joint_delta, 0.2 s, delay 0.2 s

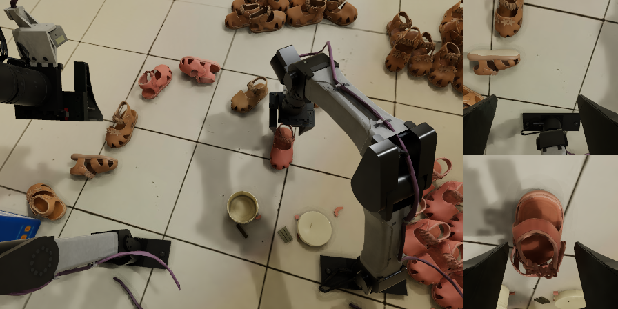R joints 28 129 112 -67 3 26, 377 -105 63, 12 0 -99, 3 -100 0, 71. L joints 12 85 110 -88 6 10, 268 356 303, 45 -1 -89, 1 -100 1, 87. Camera 57 0 707, 34 8 -94, 9 -99 -5

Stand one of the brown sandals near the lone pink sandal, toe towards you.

R502499551444503492501
